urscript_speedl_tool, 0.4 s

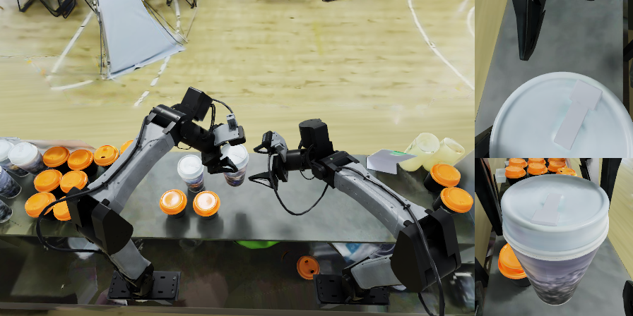R 42 649 422, -91 38 15, 17 2 99, 98. L -26 628 435, 66 75 7, 11 -1 -99, 86. Camera 890, -1 83 56, 100 2 0

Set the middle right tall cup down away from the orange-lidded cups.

speedl(in_tool([0.000, 0.000, 0.000, 0.00, 0.00, 0.00]), a=5) # right
rq_move(0) # right
speedl(in_tool([-0.001, 0.000, 0.001, 0.01, -0.01, 0.00]), a=5) # left
rq_move(33) # left
